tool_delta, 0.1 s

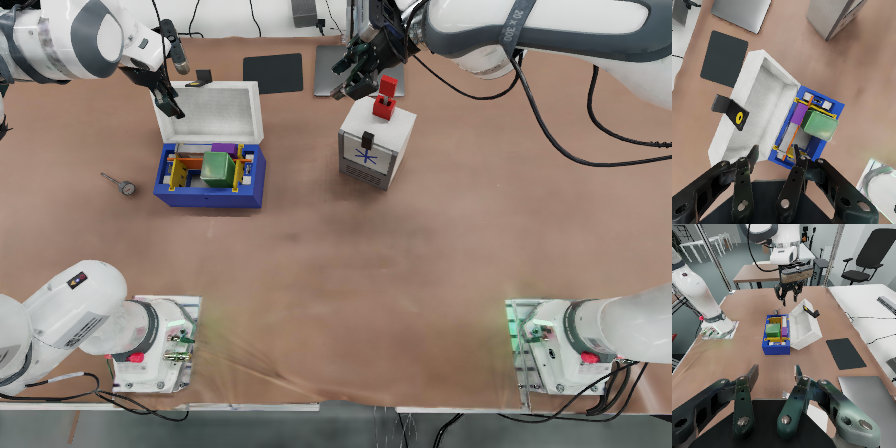R -10 542 478, -71 70 0, 3 3 100, 58. L -402 663 523, 4 100 6, 41 4 -91, 55. Camera 933, -2 95 31, 100 2 0

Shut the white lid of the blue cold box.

R500500500500500500499 L519472475499505474501
